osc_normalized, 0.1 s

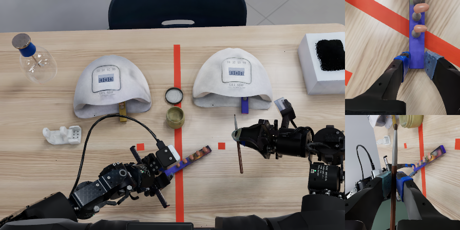R 269 -135 137, 30 85 -44, -15 -41 -90, 4. L 222 24 15, 29 -51 -81, -87 -50 0, 17. Camera -3 -4 867, 41 2 -91, -2 -100 -3

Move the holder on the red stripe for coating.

[0.000, 0.002, -0.001, 0.000, 0.000, 0.000, 1.00, 0.020, -0.038, -0.002, 0.005, -0.003, 0.122, 1.00]
